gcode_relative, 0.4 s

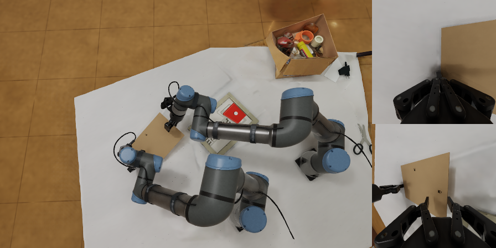R 599 335 99, -10 40 -91, 23 -88 -41, 53. L 528 603 16, -2 7 -100, 25 -96 -7, 0. Camera 294 414 1265, 23 -13 -96, -53 -85 -1

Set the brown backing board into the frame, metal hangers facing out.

T1 G91 G1 X-1.5 Y4.8 Z25.4 A6.5 B1.7 C0.4 S52.2
T2 G91 G1 X0.0 Y-1.9 Z-0.8 A-0.3 B0.0 C0.0 S0.0
